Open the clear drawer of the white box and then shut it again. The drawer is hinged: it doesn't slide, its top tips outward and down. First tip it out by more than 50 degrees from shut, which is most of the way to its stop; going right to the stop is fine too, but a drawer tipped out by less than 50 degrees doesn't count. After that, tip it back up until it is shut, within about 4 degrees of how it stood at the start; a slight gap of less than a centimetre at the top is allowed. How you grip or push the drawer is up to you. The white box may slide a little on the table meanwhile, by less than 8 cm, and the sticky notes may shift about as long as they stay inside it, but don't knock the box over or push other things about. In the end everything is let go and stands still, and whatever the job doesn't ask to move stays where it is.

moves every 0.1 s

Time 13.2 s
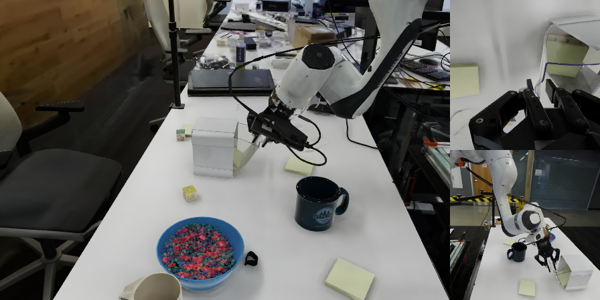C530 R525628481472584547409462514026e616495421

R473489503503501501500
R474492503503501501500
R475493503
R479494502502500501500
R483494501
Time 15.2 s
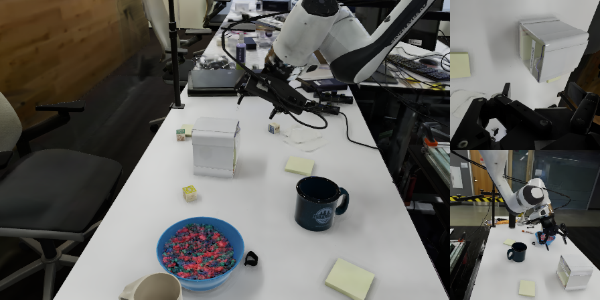C530 R521601474471584546409461514089e633482429

R504500499
R502501499
hold
hold
hold
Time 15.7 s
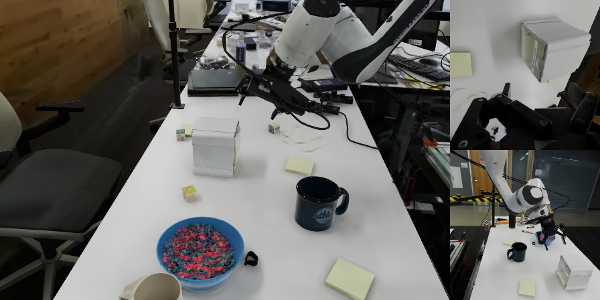C530 R522602474471584547409462513089e634482429

hold
hold
hold
hold
hold
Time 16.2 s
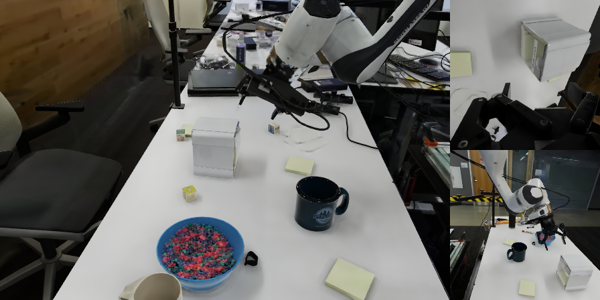C530 R522602474471583547409461514089e634481428

hold
hold
hold
hold
hold
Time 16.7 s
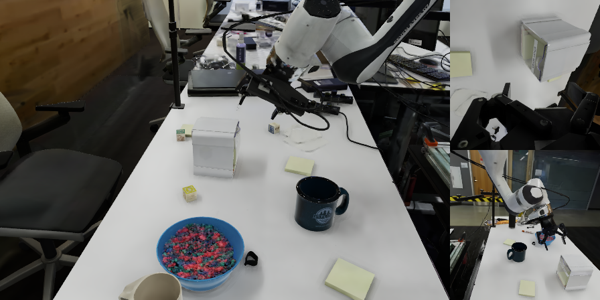C530 R522602474471583547409461514089e634481428

hold
hold
hold
hold
hold
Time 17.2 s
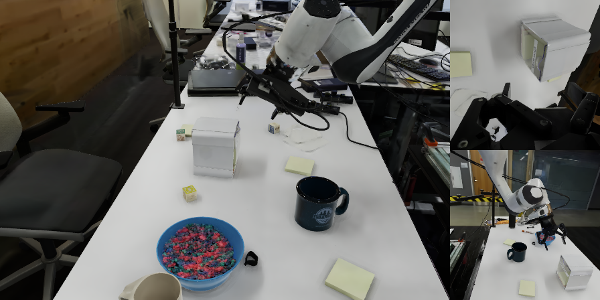C530 R522602474471583547409461514089e634481428

hold
hold
hold
hold
hold
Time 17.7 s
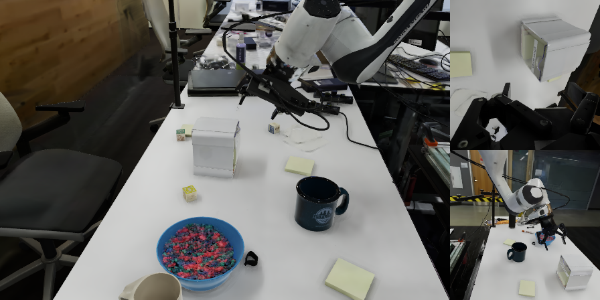C530 R522602474471583547409461514089e634481428

done
